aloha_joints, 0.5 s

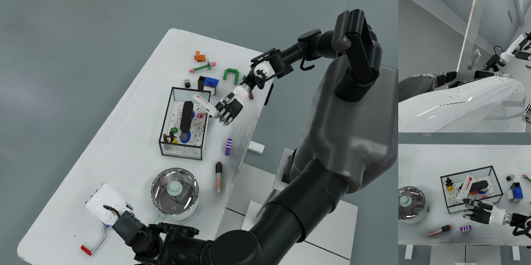R joints 28 -27 35 99 19 4 -18, 317 28 250, 22 75 63, 42 51 -75, 23, tips -30 102 192, -31 160 204, -32 117 142, -51 122 141, -69 129 139. L joints -91 66 37 -73 62 15 -21, 473 389 201, 26 -34 -90, 92 -19 34, 43, tips 11 92 200, 12 165 210, 20 115 147, 38 118 146, 56 125 146. Camera 148 525 1002, 21 -46 -86, -91 -41 0
[-1.580, 1.144, 0.652, -1.274, 1.076, 0.267, -0.373, 0.42, 0.011, 0.092, 0.200, 0.012, 0.165, 0.210, 0.020, 0.115, 0.147, 0.038, 0.118, 0.146, 0.056, 0.125, 0.146, 0.495, -0.470, 0.604, 1.735, 0.335, 0.069, -0.315, 0.22, -0.030, 0.102, 0.192, -0.031, 0.160, 0.204, -0.032, 0.117, 0.142, -0.051, 0.122, 0.141, -0.069, 0.129, 0.139]

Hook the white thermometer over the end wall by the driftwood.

[-1.580, 1.144, 0.652, -1.274, 1.076, 0.267, -0.373, 0.47, 0.011, 0.092, 0.200, 0.012, 0.164, 0.210, 0.020, 0.115, 0.147, 0.038, 0.118, 0.146, 0.056, 0.125, 0.146, 0.397, -0.262, 0.608, 1.641, 0.828, -0.039, -0.246, 0.00, -0.030, 0.102, 0.192, -0.031, 0.159, 0.204, -0.032, 0.117, 0.142, -0.051, 0.122, 0.141, -0.069, 0.129, 0.139]
